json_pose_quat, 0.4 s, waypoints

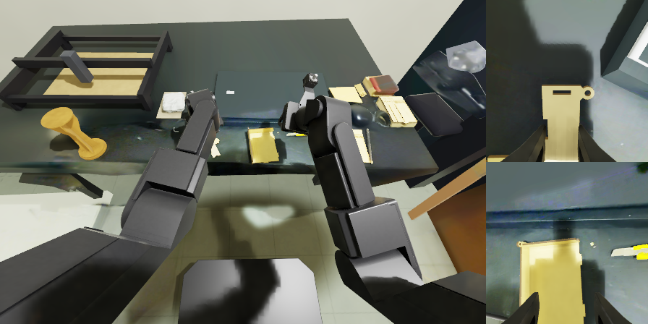R 597 -104 123, 56 27 -79, 4 -95 -30, 40. L 645 145 13, 15 6 -99, 39 -92 0, 23. Base. Camera 213 29 546, 52 -1 -86, -2 -100 0
{"right": {"position": [0.597, -0.104, 0.123], "rotation": [0.150, -0.945, 0.027, -0.291], "gripper": 0.040}, "left": {"position": [0.645, 0.145, 0.013], "rotation": [0.016, -0.976, -0.200, -0.080], "gripper": 0.023}, "base": [0.000, 0.000, 0.000]}

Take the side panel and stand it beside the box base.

{"right": {"position": [0.597, -0.102, 0.124], "rotation": [0.152, -0.944, 0.027, -0.292]}, "left": {"position": [0.643, 0.144, 0.015], "rotation": [0.014, -0.977, -0.201, -0.072], "gripper": 0.014}}
